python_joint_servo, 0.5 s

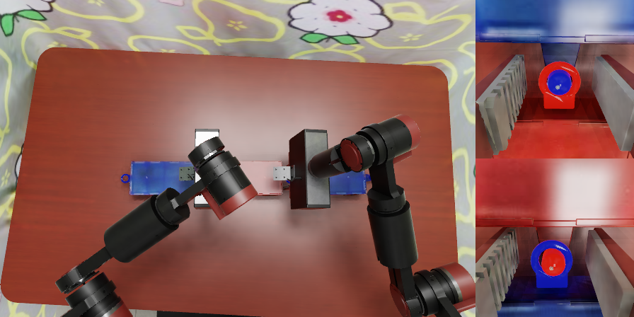R joints 135 -101 -103 -71 12 113 -67, 390 -111 40, 1 18 -98, 100 -1 1, 36. L joints -119 -118 140 -69 -3 112 -146, 392 68 38, 0 8 -100, 100 0 0, 36. Camera 294 2 805, 18 0 -98, -1 -100 0
right.servo_j([2.355, -1.764, -1.802, -1.242, 0.218, 1.976, -1.162])
right.gripper.move(0.036)
left.servo_j([-2.070, -2.065, 2.450, -1.198, -0.058, 1.948, -2.550])
left.gripper.move(0.036)

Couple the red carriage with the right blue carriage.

right.servo_j([2.367, -1.766, -1.795, -1.265, 0.219, 2.011, -1.158])
left.servo_j([-2.075, -2.066, 2.447, -1.231, -0.060, 1.984, -2.551])
